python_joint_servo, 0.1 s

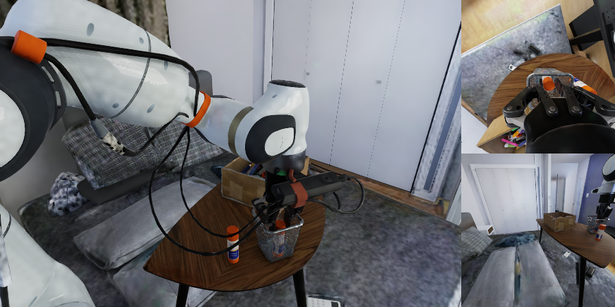R joints -14 -15 1 -137 1 124 -70, 451 -103 92, 0 -1 -100, -83 55 0, 38. Camera -59 -337 570, 72 52 -45, 58 -82 -2
arm.servo_j([-0.244, -0.255, 0.014, -2.389, 0.025, 2.164, -1.220])
arm.gripper.move(0.038)

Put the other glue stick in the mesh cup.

arm.servo_j([-0.244, -0.282, 0.014, -2.354, 0.025, 2.104, -1.221])
arm.gripper.move(0.043)
